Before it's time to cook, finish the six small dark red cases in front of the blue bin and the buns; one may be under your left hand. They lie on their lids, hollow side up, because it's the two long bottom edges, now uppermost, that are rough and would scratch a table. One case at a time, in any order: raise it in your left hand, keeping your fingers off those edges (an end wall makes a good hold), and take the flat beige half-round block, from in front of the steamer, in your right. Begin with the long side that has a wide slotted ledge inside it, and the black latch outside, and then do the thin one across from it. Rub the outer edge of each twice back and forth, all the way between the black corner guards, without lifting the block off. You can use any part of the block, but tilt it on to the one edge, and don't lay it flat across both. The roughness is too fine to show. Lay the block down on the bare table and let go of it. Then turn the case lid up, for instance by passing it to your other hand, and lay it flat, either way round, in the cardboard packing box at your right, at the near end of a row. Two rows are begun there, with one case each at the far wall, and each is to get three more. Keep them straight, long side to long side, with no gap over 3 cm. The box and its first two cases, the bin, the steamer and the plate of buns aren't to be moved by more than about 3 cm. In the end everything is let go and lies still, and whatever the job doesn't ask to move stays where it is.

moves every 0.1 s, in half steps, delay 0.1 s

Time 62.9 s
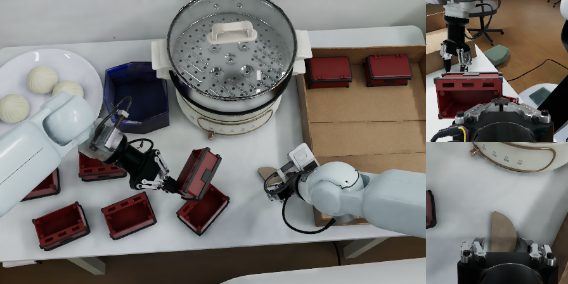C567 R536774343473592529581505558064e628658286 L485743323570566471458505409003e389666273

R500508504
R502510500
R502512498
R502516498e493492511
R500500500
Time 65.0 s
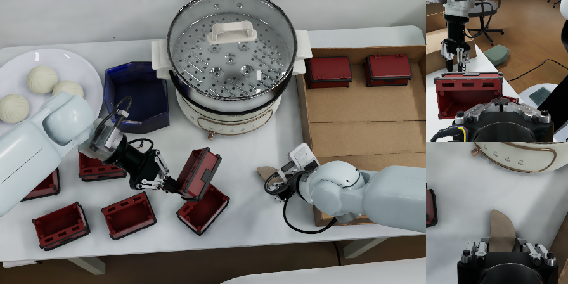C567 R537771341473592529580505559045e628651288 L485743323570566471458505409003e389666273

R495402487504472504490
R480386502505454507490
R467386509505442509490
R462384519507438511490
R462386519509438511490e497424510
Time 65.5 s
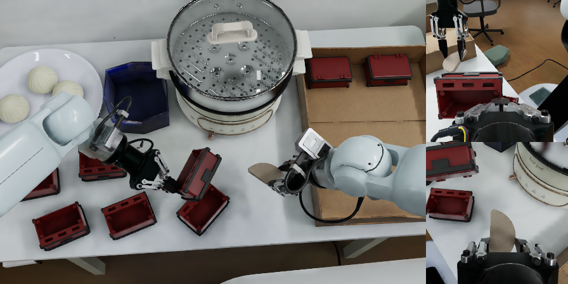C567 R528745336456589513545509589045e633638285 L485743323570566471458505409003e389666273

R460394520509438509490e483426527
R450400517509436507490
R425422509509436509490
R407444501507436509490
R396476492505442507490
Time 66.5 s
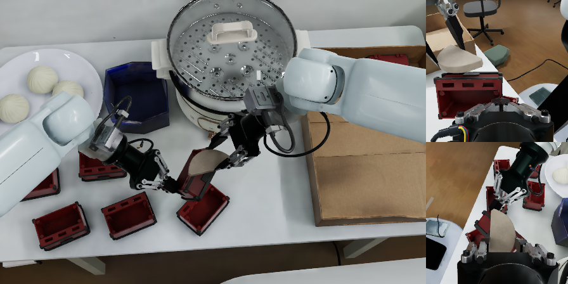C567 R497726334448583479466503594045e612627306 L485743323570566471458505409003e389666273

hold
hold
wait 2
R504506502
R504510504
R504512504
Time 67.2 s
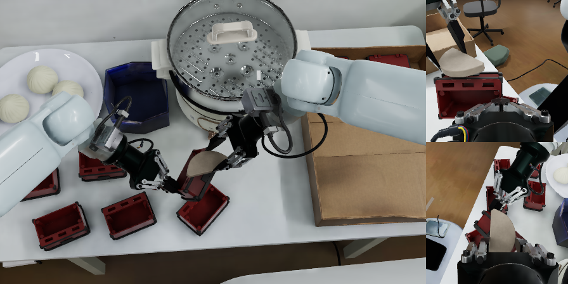C567 R497727334448583479466503594045e611629307 L485743323570566471458505409003e389666273

R504512502
R504512502
R502512502
R500514502
R498514502
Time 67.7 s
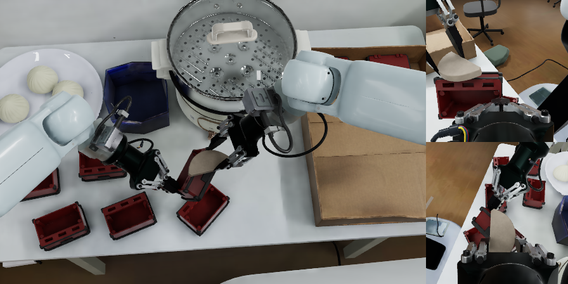C567 R497729335448583479466503594045e610630307 L485743323570566471458504409003e389666273

R498514500
R500500500
R500500500 L502496498
L502496498
hold
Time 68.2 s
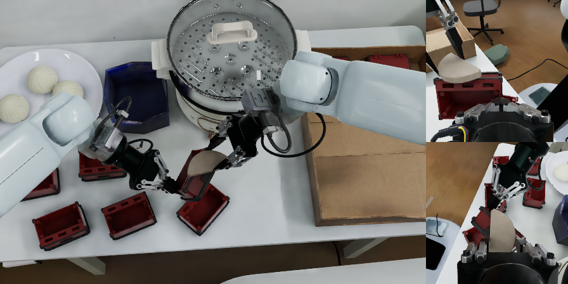C567 R497730335448583478466503594045e610630307 L484743323569566471458504409003e389666273

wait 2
R507500515
R511500529
R504502516
R496504496
R485504466
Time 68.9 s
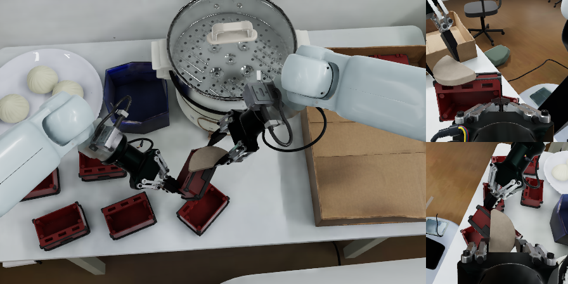C567 R497730337448583478466503594045e609630308 L485743323570566471458505409003e389666273

R479502446 Le499486510
R473500429 L504498504e499482510
R471500425 L501496510
R473502425e509520495 L501496508
R473504425e507524495 L501498508
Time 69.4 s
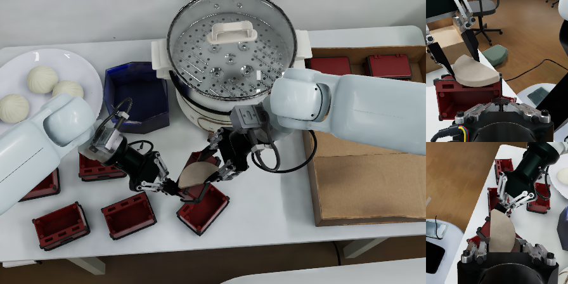C567 R491730326448583481467501594045e610631307 L484743322569566470458504410003e389664274

R476504433 L501498506
R480504436 L501498506
R485504448 L502498504
R488504455 L502498504e499484510
R496504478 L502498504e499482510
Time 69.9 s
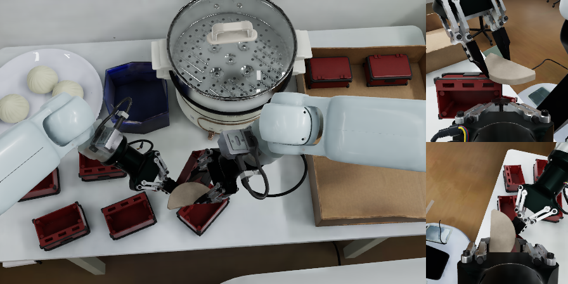C567 R487730317448583481467501594045e610633307 L485744323570566471458504409003e389664274

R503504494 L500498504
R514504519
R524506538
R531506557
R537510572 L495504491
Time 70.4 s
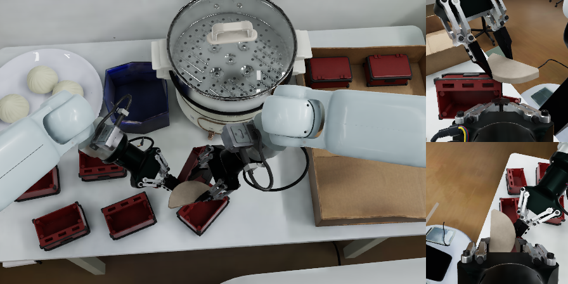C567 R489729320447581476464504593045e610633307 L485742325570566473459506409003e389662275

R539508578504504496490 L495504487
R539508576504504496490 L495504485
R534506567 L497504490e499486506
R531506559 L497504492e499486506
R522504544 L496504496
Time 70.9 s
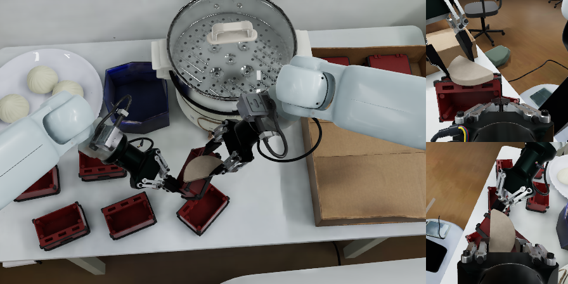C567 R496730335448582477465503593045e610632307 L485743324570565471458505409003e389661275

R517504534
R507502509
R499502490
R487502467
R479500448
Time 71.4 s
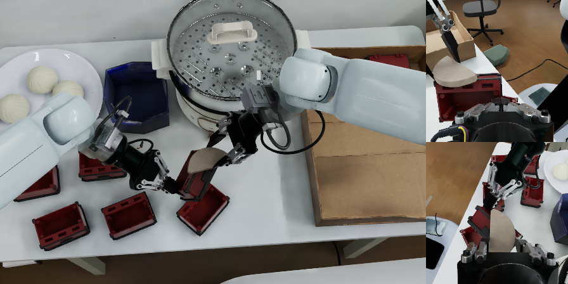C567 R496730336448583480467502594045e610633307 L484743323569566471458504409003e389660276

R474498433e511516493 L502498504
R473500429e511520493 L501496506
R472502431 L502498504e501488506
R474502431 L502498504e501488508
R478502436
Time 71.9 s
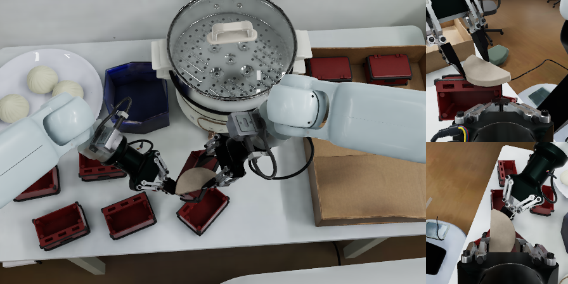C567 R490730325448583481467501594045e611635306 L484743323570566471458504409003e389659276

R480504440
R485504450
R486504455
R496504480
R504502496
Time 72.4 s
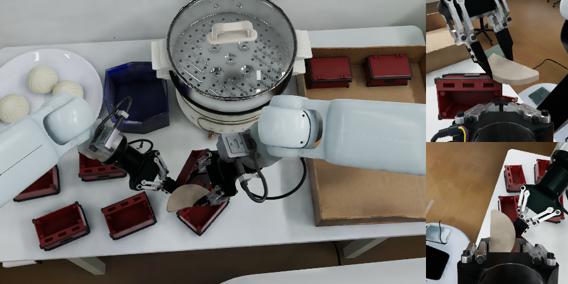C567 R487730316448583481467501594045e611636306 L484743323570566471458504409003e389659276

R516504524e498486502
R524504542e500486500
R532506561 L498502496
R535508574 L497504492
R537506578502504498490 L497504490
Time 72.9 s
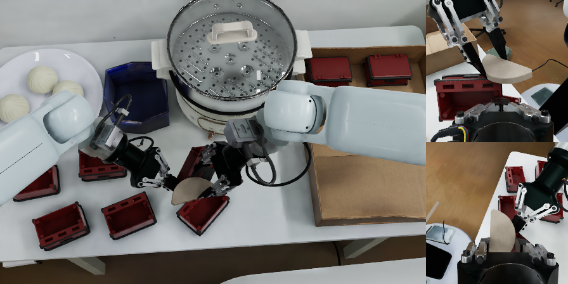C567 R490730322447582476464503593045e611634307 L485743325570566472459505409003e389658277

R537506574 L497504490
R532506565502504496490 L497504492
R527504555 L496504496e500490504
R520502542 L498502496e500490504
R517502534e502508498
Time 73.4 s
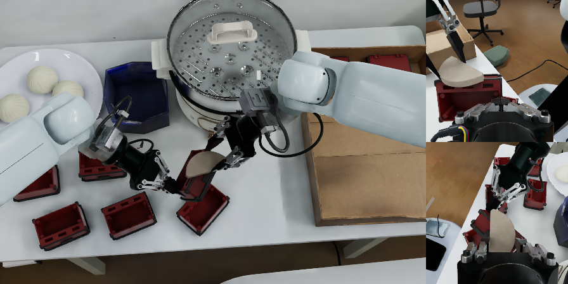C567 R496730336448582478465503594045e610633307 L485743323570565471458504409003e389658277

R516486518506504503490e524502484 L494502503504502504498
R519470508510510505490 L488506503509506507498
R506468503512528497490 L473508508524516518499
R489472511515546487490 L461510510536524525499
R474472500511554487490 L460502516543530530499
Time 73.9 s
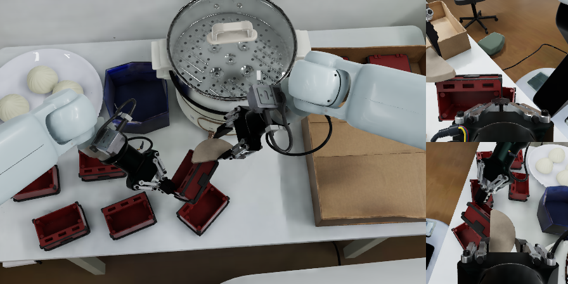C567 R498727342450586497486496599045e614631304 L480744325558578475447513416003e388654277

R470472497509560491490 L456502516547532533499
R475476492502560496490 L458496516549534533499
R485478491499558494490e447420531 L458496514547534533499
R489480491495554493490e451448528 L462492515547534533499
R485484485492548497490 L462490515547534533499e486486483
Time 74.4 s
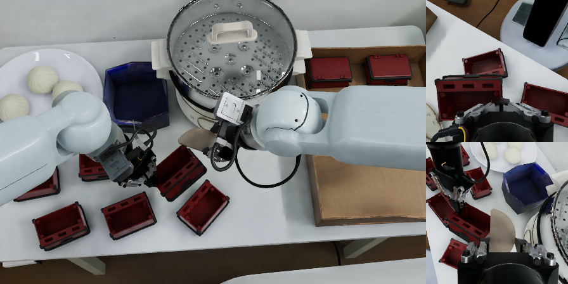C567 R494722345461589523541494591045e609624307 L468744331526597503419523445003e384645275

R480494478490538501490 L466486515547534533499e488492483
R476504474486532503490e458480520 L469486511545534532499
R472514477485526505490e452472522 L471486509545534532499
R473516489490520503490 L471484509545534532499
R474516496490516503490 L475482506543534534499
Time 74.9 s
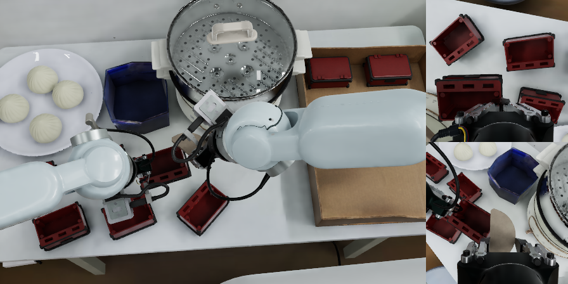C567 R489723342466591524566505575045e599620312 L460738337502591542402511482003e381643271

R472514495487516507490e469492513 L476482504543534534499
R472506499485514511490e477488508 L478480502545534534499e490512481
R480500504487512509490 L478482498543534534499e488516477
R483496508489512511490 L485490491537532530499
R482494502489510513490 L483492492535528529499
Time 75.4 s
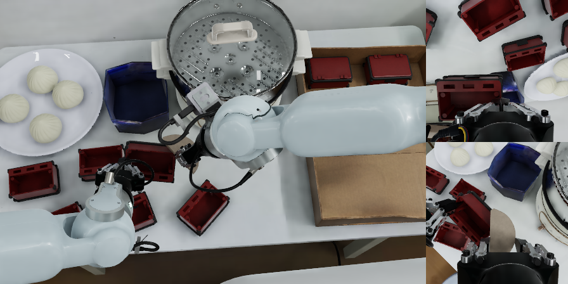C567 R483725342462591518573517566045e594620314 L455730341496566575402484509003e380644268

R482510496493506511490 L485502489520516520499
R480524494497504506490e485508507 L491512485505508509499
R489522491e485500507 L497506494
R497508494 L497508494
L498506496
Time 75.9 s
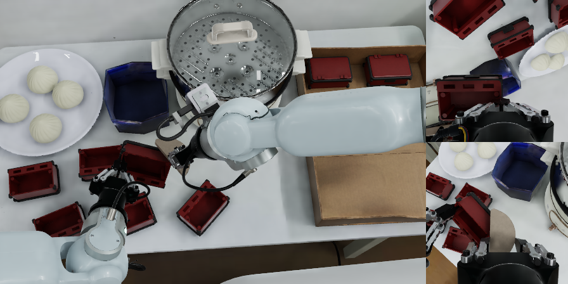C567 R480728341458589515574524563045e593622315 L454728340498554584406471516003e379645266

L498506496
L498504500
hold
hold
hold
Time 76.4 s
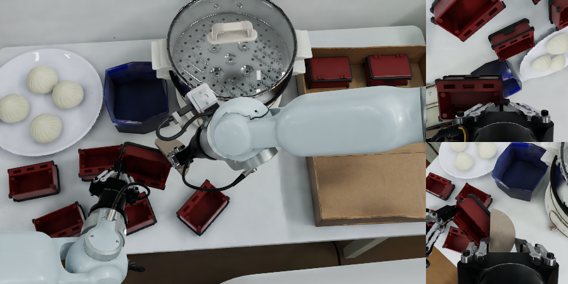C567 R479727341458589516574524563045e593622315 L454729340498554584406471517003e379645266

hold
R498504498
R498508496
R497510494
R497512492
R495514491
R497514494
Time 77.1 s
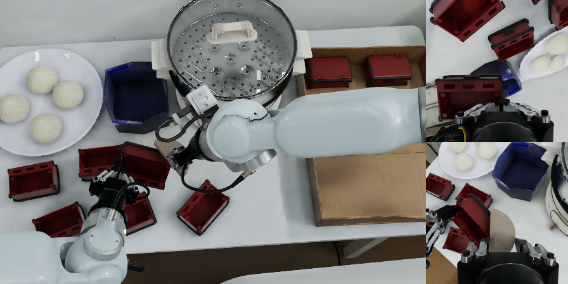C567 R479728341457589516574524562045e592622315 L454729340498554584406471517003e379645266

R497514494
R496514496
R496514496e490496503
R496514496e488496503
R500500500500500500490 L504496500
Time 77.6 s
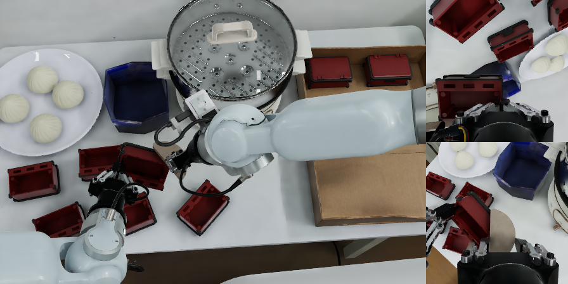C567 R478731340457589516574525562045e591623316 L453730339498555584406471517003e379645266

R500500500 L504496500
L504496500
L504498500
L504498500
R516508496 L504498500
R533514491 L504498500
R519510494
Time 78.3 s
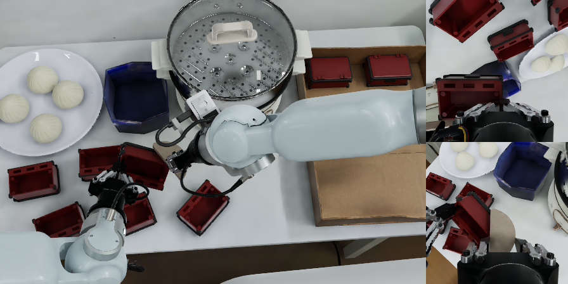C567 R479731340456588516574525563045e591622316 L454730339499555584406471517003e379645266

R498506498 L496500502
R468496503 L494500501
R449488505 L496500502
R433482504
R430480501 L504500498
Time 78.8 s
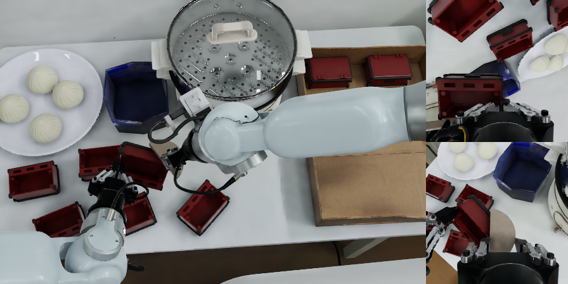C567 R475730341458589517575524561045e587622317 L453729340497554584406470516003e379645266

R430480499 L504500498
R432480500
R438482498e457518510 L504500498
R444484497e465522509 L504500498
R456490494
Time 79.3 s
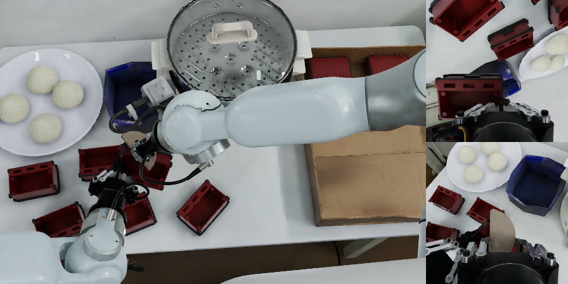C567 R461725344458589517575524562045e577623320 L453729340498554584406471517003e378645266

R467494493
R489502491
R505506486
R528514483
R546522480e549520493
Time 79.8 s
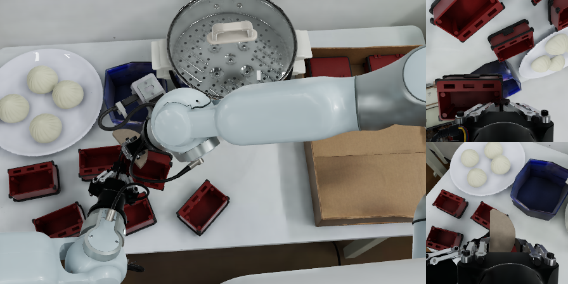C567 R459724344457588517575524562045e576625320 L454729339499555584406471517003e379645266

R562528480e557522489 L494500501
R568532480 L492500503
R570530482 L492498503
R568530482 L494500503
R562528484 L496500504
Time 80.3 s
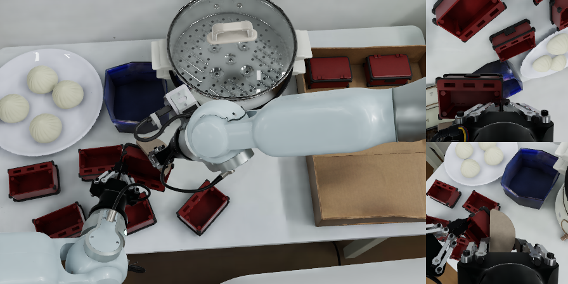C567 R471728341456588517574525562045e587627318 L454729339499555584406471517003e379645266

R554524485
R541520488
R531518489
R509510493
R492504495
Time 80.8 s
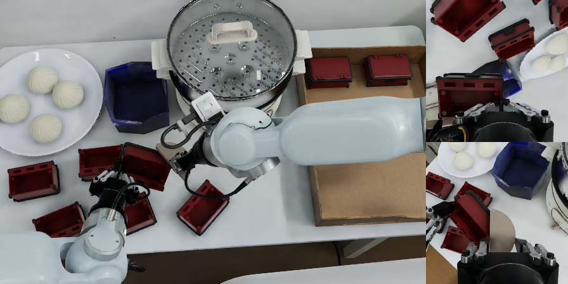C567 R480731340456588517574525562045e594627315 L454729340498554584406471517003e379645266

R468494499
R448486501
R432478502 L506500497
R429476503 L506500497
R430476501 L506500497
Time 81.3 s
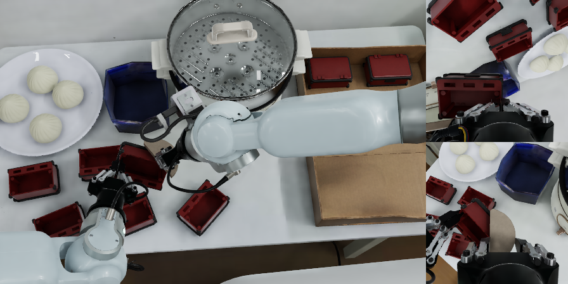C567 R470729342458589516575524561045e586627318 L453729340497554584406470516003e379645266

R432478502 L506500499
R438480500 L506500499
R446482499 L506498499
R458486496 L506498499
R464490497 L506500499
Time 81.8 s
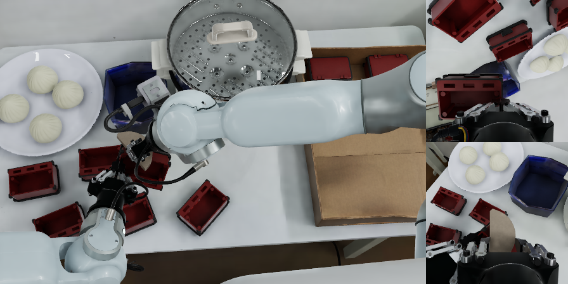C567 R459725344458589516575524561045e576626320 L453730340497554584406470516003e378645266

R487498493 L506500499
R505504490 L506500499
R530512485 L506500499
R546520482
R560528482 L496500502
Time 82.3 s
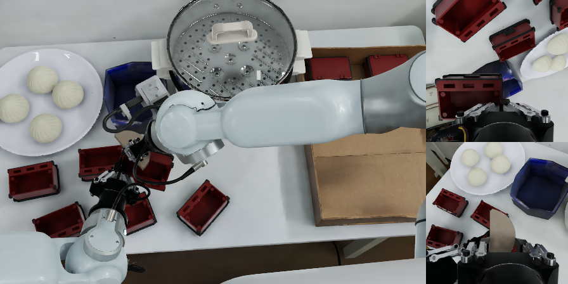C567 R461725343456588517574525562045e579626320 L455729339499555584406472518003e379645266

R570532482e557518487 L490500503
R572532483e560518486 L492500503
R568532482 L494500501
R560528484 L494500501
R554526485 L496500502
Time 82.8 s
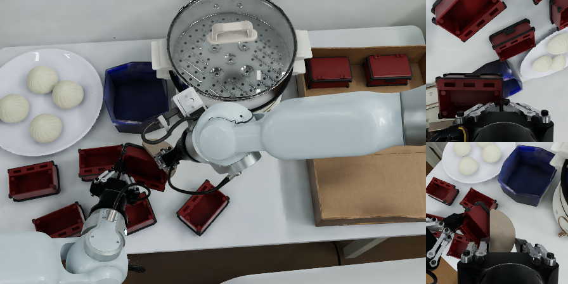C567 R475730341456588517574525562045e591628317 L454729339498554584406471517003e379645266

R542520486
R533516487
R531498493
R534480497
R562470500502482498490
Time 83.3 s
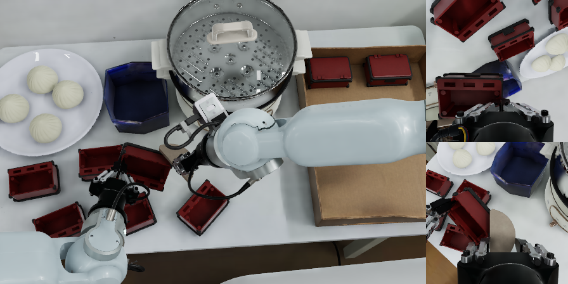C567 R483731339457589515574525562045e600627312 L453729340498554584406471517003e379645266

R586468502506464499490e581452451 L500504496
R612494505510452497490e588458442 L500504496
R616512501512444497490 L500504496
R605544496508442497490 L500504496
R586564504508440497490 L500502496
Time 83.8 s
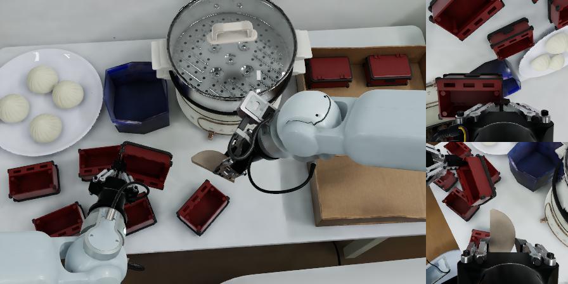C567 R503730335454589502541519589045e614621304 L453729340498554584406471516003e379645266

R568582504511440495490e481490514 L502502498
R560594502511438495490e463500529
R553598497511436493490
R550602499509436493490
R545602492507440495490
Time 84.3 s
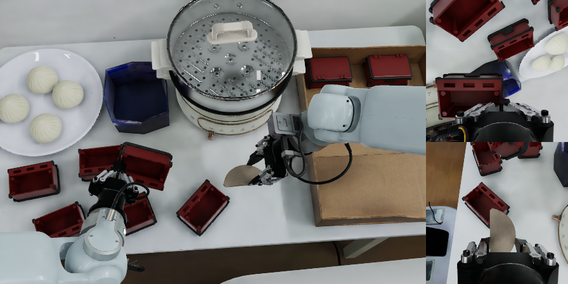C567 R520752333460590484479508597045e610624307 L453729340498554584406471517003e379645266

R543602496509444495490e455554530
R525584494504464496490e468554521
R509568495500484498490
R496546498500492500490
R494536497
